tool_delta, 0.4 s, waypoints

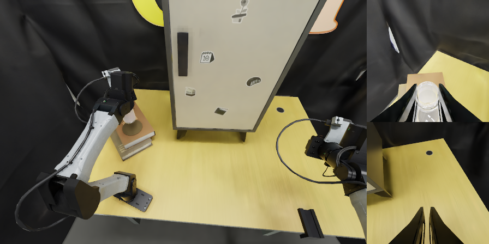R 449 491 321, 26 57 78, 95 0 -32, 9. L -271 463 550, -42 40 81, 88 -2 47, 27. Camera 781, 0 77 64, 100 0 0

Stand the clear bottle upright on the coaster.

R500500500500500500501 L472494504504498501496
